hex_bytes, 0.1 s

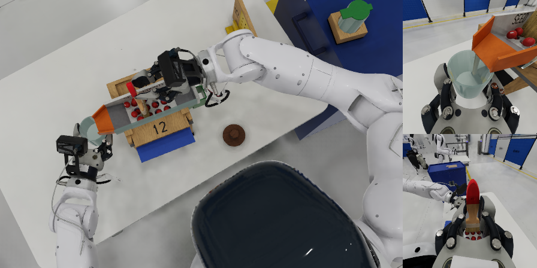R -139 924 281, -95 7 -30, -30 -1 95, 26. L -274 1124 240, 14 19 97, 99 -5 -13, 75. Camera 1314, 0 98 19, 100 0 0

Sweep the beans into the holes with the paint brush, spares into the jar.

80180982F7F97FC804FFF800800800800800800B29
